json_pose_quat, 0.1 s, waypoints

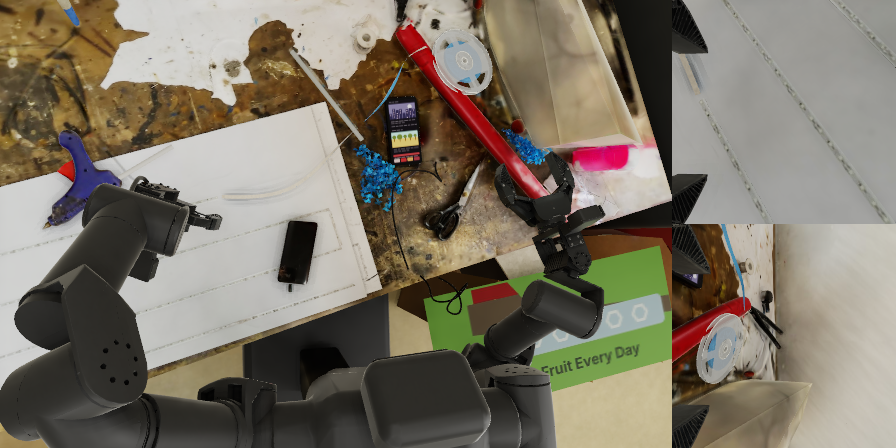R 480 -338 216, 94 24 -26, 25 -97 2, 108. L 355 352 74, 7 -18 -98, 34 93 -15, 101. Camera 299 200 1066, 3 -16 -99, 0 -99 16
{"right": {"position": [0.480, -0.338, 0.216], "rotation": [0.070, -0.786, -0.103, -0.605], "gripper": 0.108}, "left": {"position": [0.355, 0.352, 0.074], "rotation": [0.051, 0.167, 0.981, -0.084], "gripper": 0.101}}

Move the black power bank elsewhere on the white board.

{"left": {"position": [0.345, 0.337, 0.078], "rotation": [0.042, 0.170, 0.980, -0.089], "gripper": 0.100}}
